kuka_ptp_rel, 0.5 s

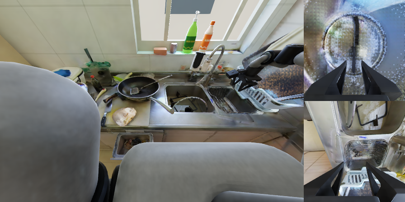R joints -54 78 -41 -87 -7 1 -81, 500 -472 182, 7 -5 -100, 100 -6 7, 59. L joints -57 74 -60 -56 60 43 -36, 418 617 81, 30 3 -95, 6 -100 -1, 39. Torso joints 557. Base. Camera 64 62 501, 70 0 -72, 0 -100 0

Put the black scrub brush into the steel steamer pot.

R: GRIP(59.6)
L: PTP_REL {A1 -14.03, A2 2.16, A3 -0.01, A4 -1.90, A5 -11.14, A6 12.10, A7 -11.38}
L: GRIP(40.2)
